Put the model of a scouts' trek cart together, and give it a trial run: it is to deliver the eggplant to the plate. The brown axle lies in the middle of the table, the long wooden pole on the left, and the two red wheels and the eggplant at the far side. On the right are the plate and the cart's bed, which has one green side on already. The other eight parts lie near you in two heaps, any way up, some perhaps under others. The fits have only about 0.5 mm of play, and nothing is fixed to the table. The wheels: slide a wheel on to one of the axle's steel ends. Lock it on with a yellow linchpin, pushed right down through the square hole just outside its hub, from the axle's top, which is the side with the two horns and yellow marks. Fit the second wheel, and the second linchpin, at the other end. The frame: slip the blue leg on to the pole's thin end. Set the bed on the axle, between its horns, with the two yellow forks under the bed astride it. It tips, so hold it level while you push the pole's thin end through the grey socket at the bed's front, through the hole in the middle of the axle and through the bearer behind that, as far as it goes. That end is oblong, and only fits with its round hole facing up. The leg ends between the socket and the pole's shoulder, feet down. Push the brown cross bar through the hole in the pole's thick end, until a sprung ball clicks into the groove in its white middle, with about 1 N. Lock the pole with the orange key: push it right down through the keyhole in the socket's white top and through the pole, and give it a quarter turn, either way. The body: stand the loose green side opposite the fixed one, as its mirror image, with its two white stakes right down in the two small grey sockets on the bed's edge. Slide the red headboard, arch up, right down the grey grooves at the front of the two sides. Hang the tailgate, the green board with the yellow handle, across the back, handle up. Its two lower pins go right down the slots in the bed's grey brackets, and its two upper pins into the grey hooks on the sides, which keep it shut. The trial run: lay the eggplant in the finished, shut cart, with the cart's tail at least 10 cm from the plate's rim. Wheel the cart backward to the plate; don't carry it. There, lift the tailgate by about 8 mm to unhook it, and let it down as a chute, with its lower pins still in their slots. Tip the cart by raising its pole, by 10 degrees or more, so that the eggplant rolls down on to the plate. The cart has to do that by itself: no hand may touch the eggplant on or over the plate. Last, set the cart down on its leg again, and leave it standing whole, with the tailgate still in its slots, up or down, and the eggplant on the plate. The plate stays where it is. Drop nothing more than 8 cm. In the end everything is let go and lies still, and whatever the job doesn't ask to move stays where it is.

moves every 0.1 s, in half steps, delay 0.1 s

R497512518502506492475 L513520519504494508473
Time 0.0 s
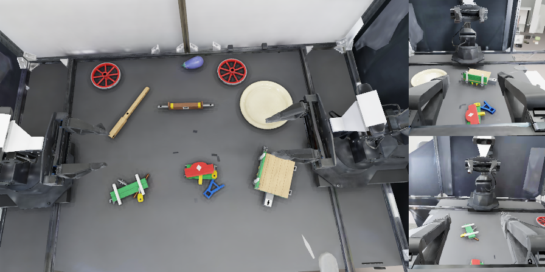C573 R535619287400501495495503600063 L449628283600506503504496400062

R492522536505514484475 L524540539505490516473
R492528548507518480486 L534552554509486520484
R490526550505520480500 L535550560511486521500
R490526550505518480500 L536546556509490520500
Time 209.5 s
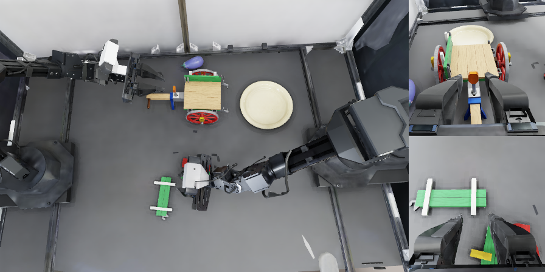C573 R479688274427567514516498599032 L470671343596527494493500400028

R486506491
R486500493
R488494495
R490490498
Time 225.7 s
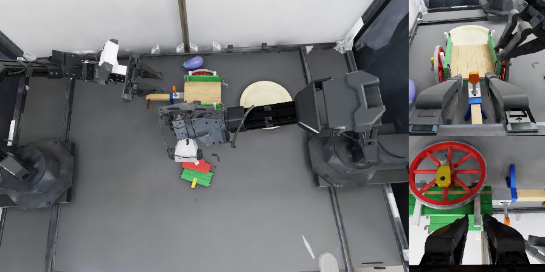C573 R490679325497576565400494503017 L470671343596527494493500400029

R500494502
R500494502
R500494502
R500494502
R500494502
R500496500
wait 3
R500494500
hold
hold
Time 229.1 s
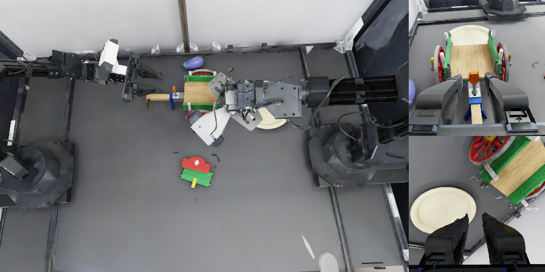C573 R519660320498591541441466574017 L470671343596527494493500400029

R552506494483538519500
R550506492483536519500
R550508494483536519500
R550512494483536515500
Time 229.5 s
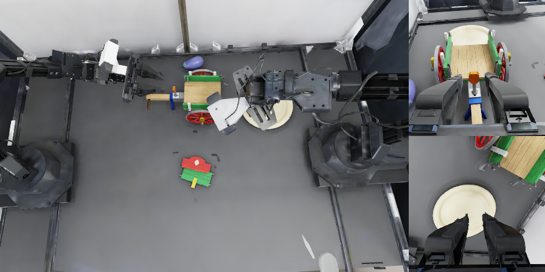C573 R527658319494594534461467586017 L470671343596527494493500400029

R552518494481538513500
R532518495488524507500 L505498484510492506523
R512516499494512502500 L509494470521484515523
R500516498 L516496451527482523513
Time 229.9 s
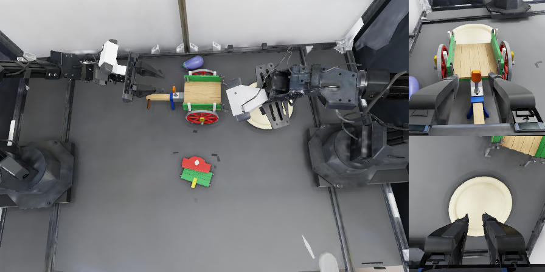C573 R535658320491595528480470593017 L470670343595530501499506400050

R496516498 L517498443529482525500
R496514500 L515506443529484529500
R496514500 L513510442527484531500
R496512498 L517508443523486533500
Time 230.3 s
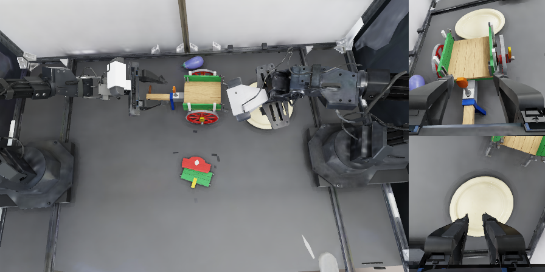C573 R534658320491596528481471594017 L473669335590542515506522403051

R498508500 L521510441520488535500
L521514439516492539500
L521520437512494543500
L519526441506496544500
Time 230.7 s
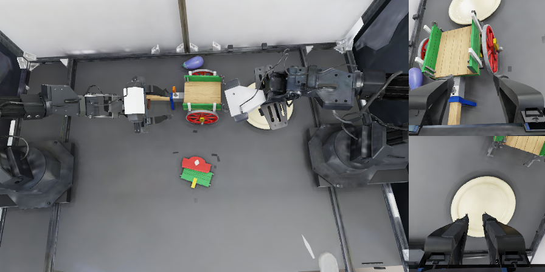C573 R534659320493596527481472594017 L476670324577558527505536407051

L519530439502496546500
L517532443498498546500
L517534443494500548500
L516530445488500546500
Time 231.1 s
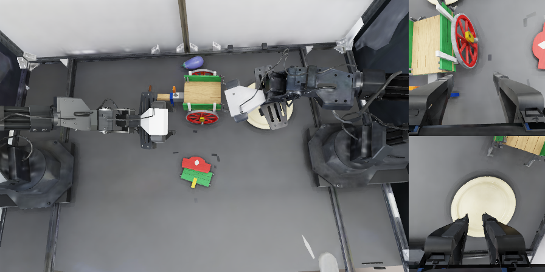C573 R534660320493596527481472594017 L479674314558576529496538407051

L514530447486500545500
L514530449484500543500
L514528451482502541500
L520524453480504537500
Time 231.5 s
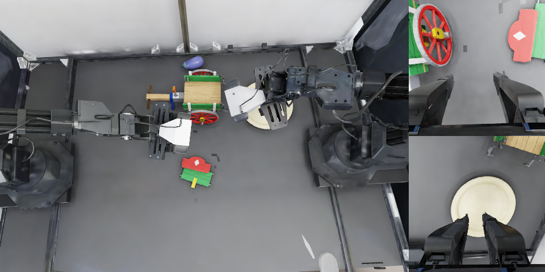C573 R534660320493596527481472594017 L481678306535591522488527405051

L526518455478506535500
L528516455477506533500
L530516457477508531500
L522524457475508533500
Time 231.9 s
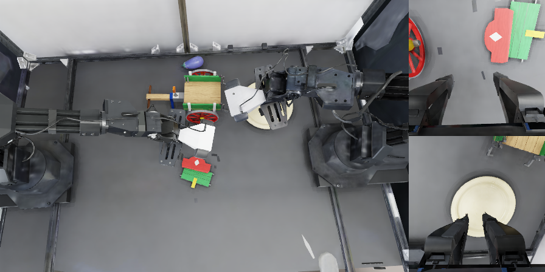C573 R534660320493596527481472594017 L486681298513599506481508402051

L516528459473510533500
L509520470481508521500
L501520482489506514500
L494520490494504508500
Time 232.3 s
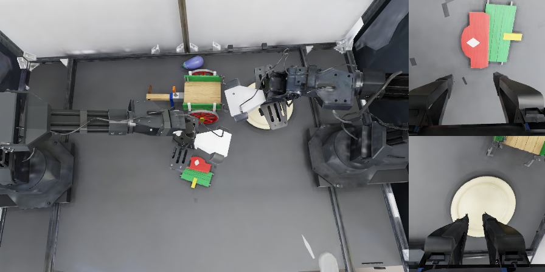C573 R534660320493596527481472594017 L487685293499600493477493403051

L490522492496502508500
L490520494498502508500
L490520496498502508500
L490520494496502508500
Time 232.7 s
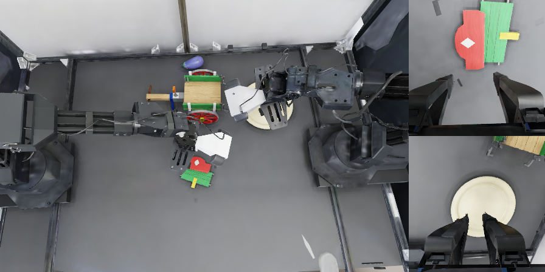C573 R534660320493596527481472594017 L486688292495599491477490403051

L488518493498504506500
L488518495498502506500
L490516496498502506500
L492514498498502506500
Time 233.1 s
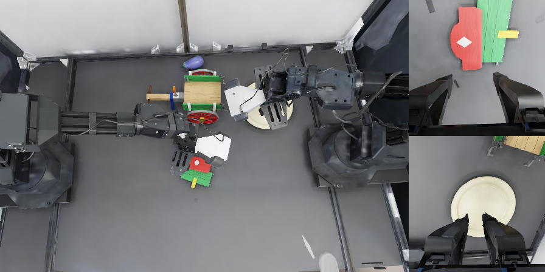C573 R534660320493596527481472594017 L485691291493599489476488404051

L492510498
L496506500
L496504500
L496502502
L496502502
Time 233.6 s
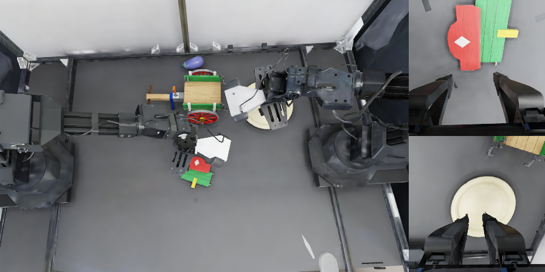C573 R534660320493596527481472594017 L485691291492599488476487404051

hold
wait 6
L500508498
L500512498
L500514498
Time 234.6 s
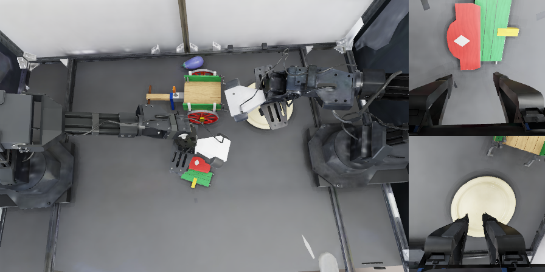C573 R534660320493596527481472594017 L484692291491599488476486404051

L500516498
L498518498
L498518498
L496518498
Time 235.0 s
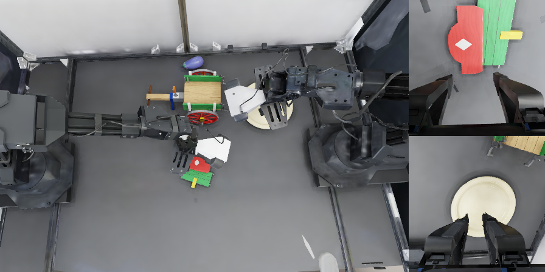C573 R534660320493596527481472594017 L485695291491599489476487404051

L496520496
L496518496
L498518496
L496520496
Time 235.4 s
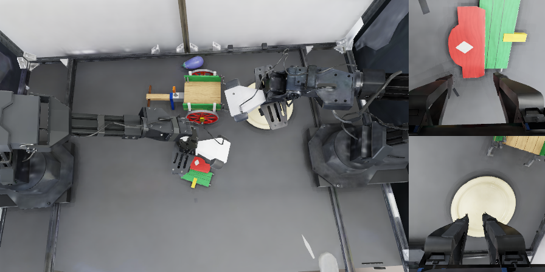C573 R534660320493596527481472594017 L485697291491599489476487404051

L496518494
L496516494
L496518494
L496518494
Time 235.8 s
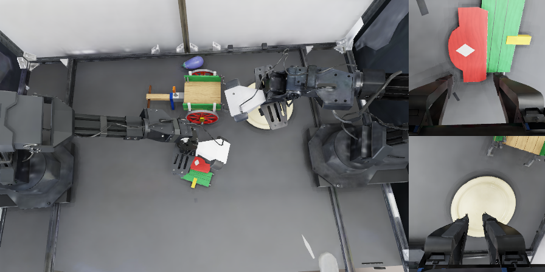C573 R534660320493596527481472594017 L485700291491599489476487404051

L496510492
L500500500
hold
hold
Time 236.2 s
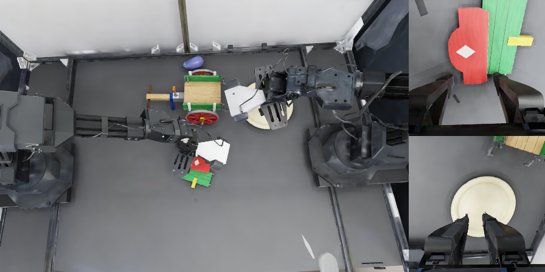C573 R534660320493596527481472594017 L485700291491599489476487404051

hold
L502500500500500500460
L502500500500498498460
L504498500500498498462
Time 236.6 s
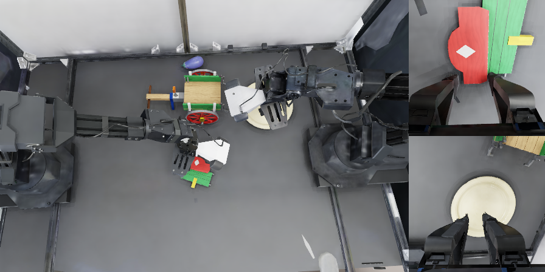C573 R534660320493596527481472594017 L485701291491599489476487404033

L502498500500500498472
L502498498500500500472
L502498500500500500472
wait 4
R480494495502486498500 L500470502502502496490
R462488490506474494500 L498440504504502492490
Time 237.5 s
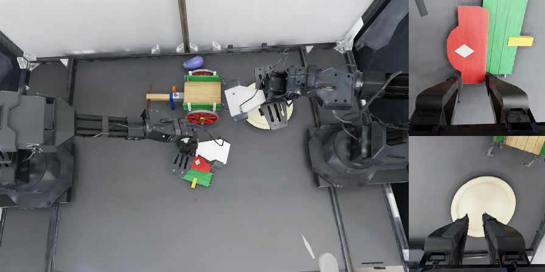C573 R534659320493596527480472594017 L485700291491599489476487404029

R462490488506474494500 L502434504504502490490
R459488482510468494500 L488442505511510482490
R455484482512462495500 L475456511519518477490
R451484478512458493500 L473458513523524469490
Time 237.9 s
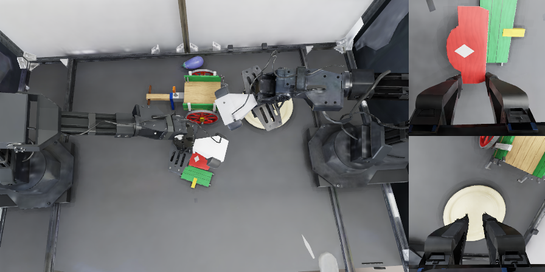C573 R528658318491595530464469588017 L484692293497600493473493404029

R449482476512456493500 L475464511523526467490
R449482476512456493500 L479466511523528467490
R449480478512458493500 L481470511523528469490
R449480478512458493500 L485470513523528469490
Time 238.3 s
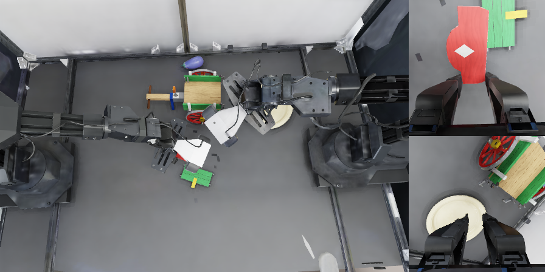C573 R519655313487593534441465573017 L480686296516599506460512409029

R449482478512458493500 L487472511523528469490
R449480476514456493500 L491472512523528469490
R449480476512456493500 L491472512523528469490
R451482476512456493500 L495470514523528469490
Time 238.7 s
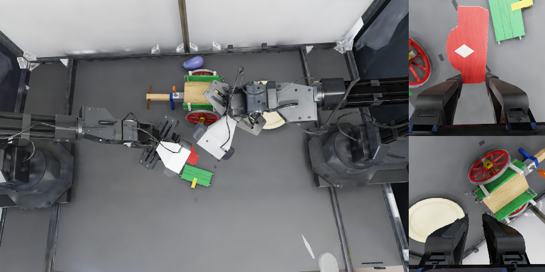C573 R511653310483591537423464552017 L479682299536592515450533420029

R453484476512458493500 L497472516523526469490
R453484476512458491500 L497472522523524469490
R455484476512456491500 L497474524523524471490
R453482476512456493500 L499474526523524471490
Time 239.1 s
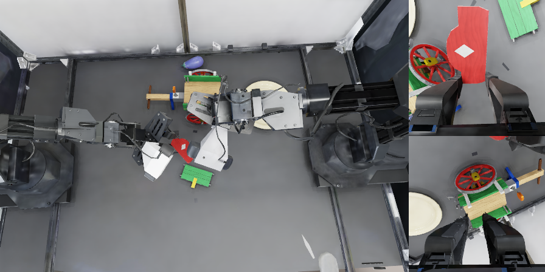C573 R503651306478590538409467524017 L479676303557579521447556436029

R451478476512458495500 L501474524525524471490
R455492484510466496500 L503474524525524471490
R458506494508472500500 L505472524525524471490
R474508497504484500500 L507480524523524471490
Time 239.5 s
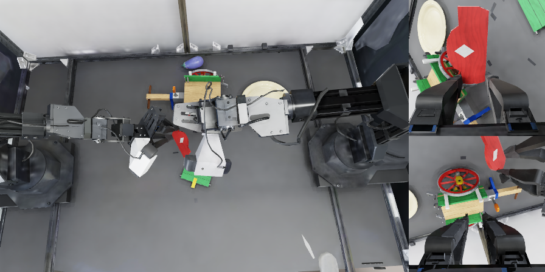C573 R496651303473588538405470501017 L480670307574564523450574455029

R488500497502492502500 L509484524523524473490
R498494500 L513484525523522475490
R500494498 L515484525523522475490
R500494498 L521484523519520477490
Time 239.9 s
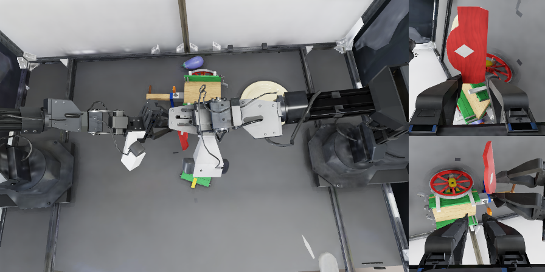C573 R494651303472588538405470498017 L483665312585548521459587472029

R502494498 L519488521515516481490
R502494500 L519488515511514484490
R502494500 L519488513509512486490
R502494498 L514494509504508490490
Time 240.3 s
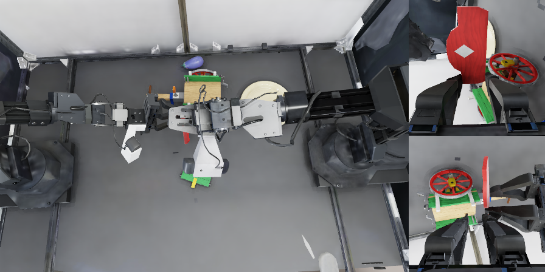C573 R494651303471588538405470498017 L486661316592535517467593485029

R502494500 L512500507504506492490
L514502507506508492490
L514500509506508490490
L512502511504508492490
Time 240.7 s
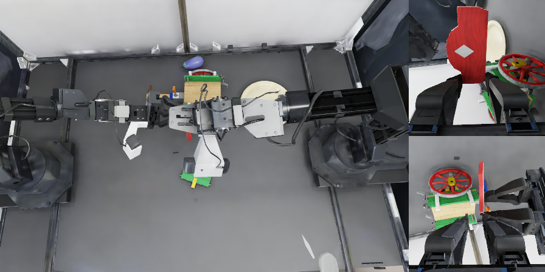C573 R494651303471588538405469498017 L489659317595528513473596491029

L514502511504508492490
L512502509504508492490
L506506504502504496490
L502508502
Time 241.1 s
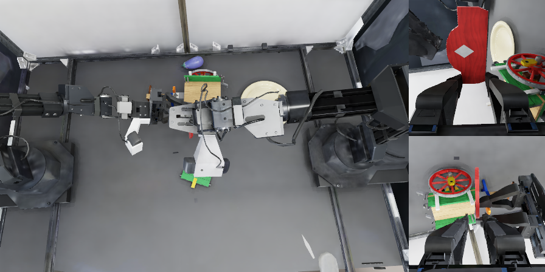C573 R494651303471588538405469498017 L490658319597523511477597496029

L502508498
L502508498
L502508498
L500504498
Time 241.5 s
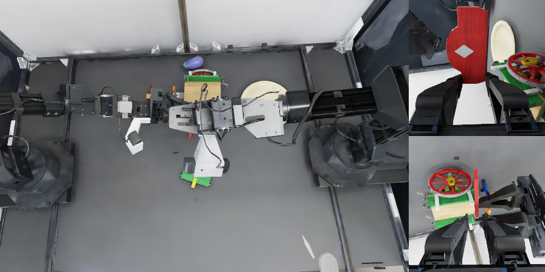C573 R494651303471588538405469498017 L491659319597524511477597496029

hold
hold
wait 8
R502512502500500498500
R502522506500500496500
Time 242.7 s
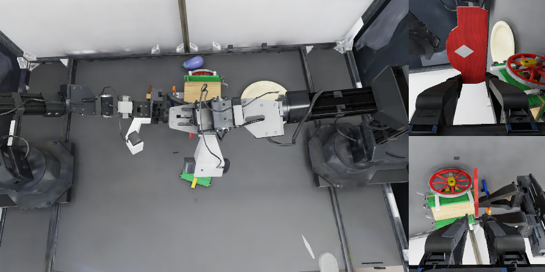C573 R494651303471588538405469498017 L491659319597523510477597496029

R502526506498500494500
R500522506
R500524508
R498526508
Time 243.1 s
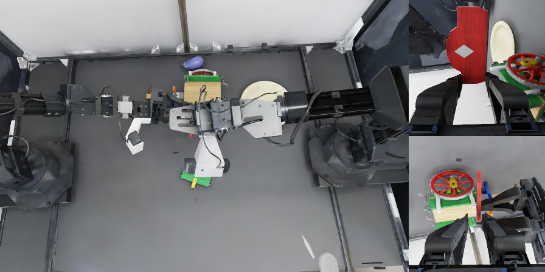C573 R495653303472588537404471497017 L491659319597523510477597496029

R496526510
R498522510
R494520510
R489516512
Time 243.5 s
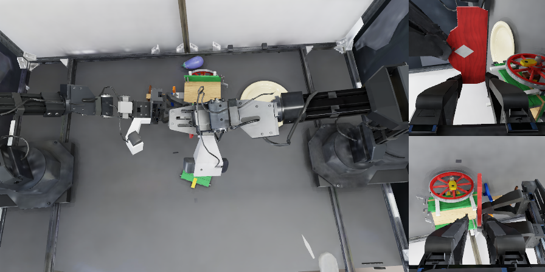C573 R494655304472589537404471497017 L491659319597524510477597496029

R490514510500502500500
R492508510
R494504506
R496504504
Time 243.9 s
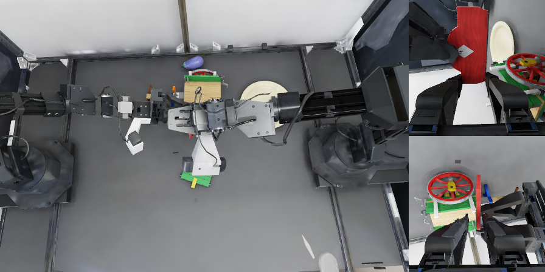C573 R493657305472589537404471497017 L491659319597524510477597496029

R496504506
R496504506
R498504506
R498502504
hold
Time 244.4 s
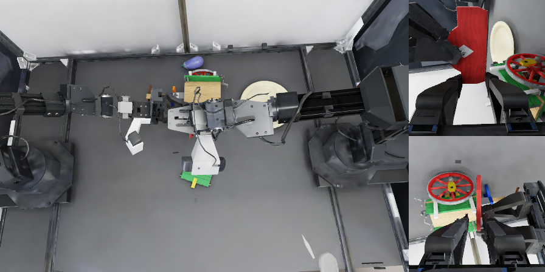C573 R493657305473589537404471498017 L491659319597524510477597496029

hold
hold
R498498500500500500482
R498498498500500500482
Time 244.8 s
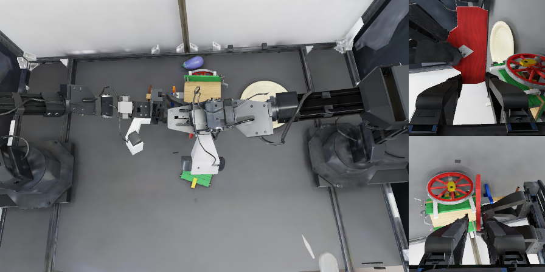C573 R493657305472589537404471498006 L491659319597524510477597495029

R500498500500500500494
hold
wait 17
L502498500500500500514
L502498500500500500514
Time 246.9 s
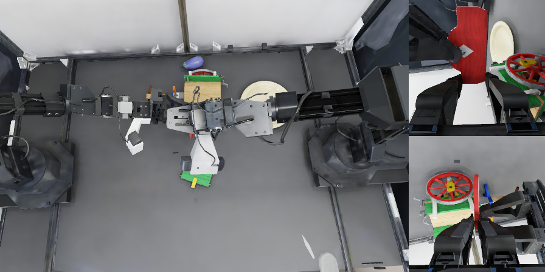C573 R493657305472589537404471498004 L491659319597524510477597495029

L500500498500500500512
hold
hold
hold
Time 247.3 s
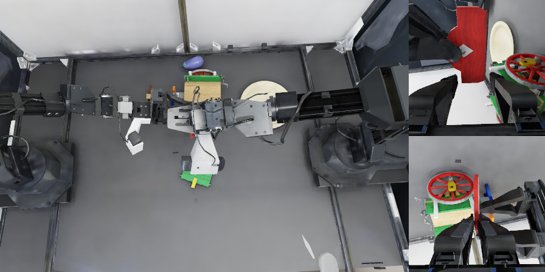C573 R493657305473589537404471498004 L491659319597524511477597495041

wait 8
L486496499
L476494499
L472490499
L474490505
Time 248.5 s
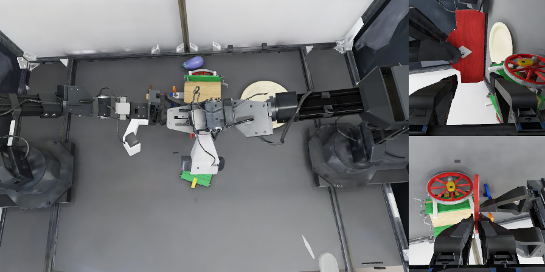C573 R493657305473589537404471498004 L489659318597524510476597496041

L478492507
L480492507
L478492507
L480494505
